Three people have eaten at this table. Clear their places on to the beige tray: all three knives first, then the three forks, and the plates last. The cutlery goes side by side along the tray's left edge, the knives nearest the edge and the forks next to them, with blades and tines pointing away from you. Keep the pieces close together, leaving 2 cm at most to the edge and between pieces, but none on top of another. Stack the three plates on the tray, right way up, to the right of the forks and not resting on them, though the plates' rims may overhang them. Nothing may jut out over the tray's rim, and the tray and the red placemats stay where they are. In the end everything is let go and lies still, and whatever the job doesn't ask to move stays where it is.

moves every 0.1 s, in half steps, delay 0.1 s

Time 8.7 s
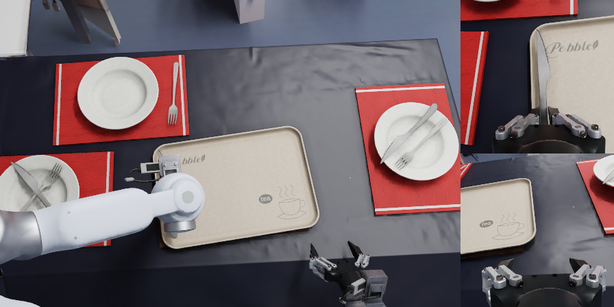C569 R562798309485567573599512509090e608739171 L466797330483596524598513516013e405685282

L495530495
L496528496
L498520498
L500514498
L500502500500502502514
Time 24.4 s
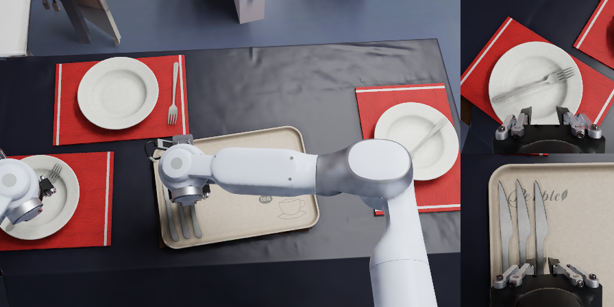C569 R481801334500600508599499516021e571705317 L397778328482596522578500563038e378689228

R570468520515456508511 L480496502521544513500
R609476529518446504508 L481506490522540515500
R618482524518442502500 L487510490525532513500
R624486525518448498500e621422468 L491514487521532509500
R620486522519454496500e605416462 L489514489517532508500
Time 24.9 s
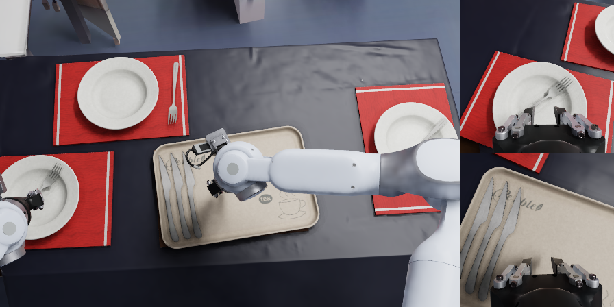C569 R502794342489597520584498555031e596696314 L391777330482586547594501534032e378689212

R618486526519458492500 L487516490513534508500
R614492522517464492500 L489516493511538505500
R605492518509464489500e538392464 L483516492505538505500
R606490521506464485500e514380469 L479516491501536506500
R613488533504466480500 L480516496495538507500
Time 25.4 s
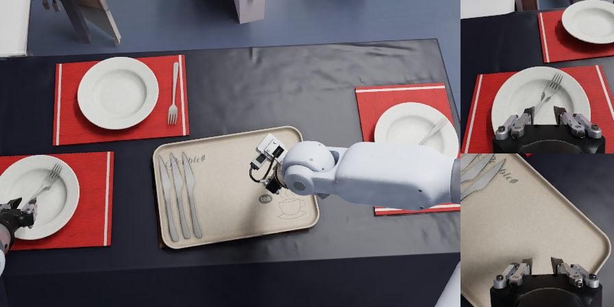C569 R530791348486595529557484581031e615675304 L389780329497580560600505499032e379687201

R616492528501468478500 L478516497491540507500
R613490531500468482500e506430468 L478516501482542512500
R611490529500466484500e500430470 L476516501476540515500
R621490532498464484500 L483514508476536517500
R623490533496462483500 L483516510478532520500
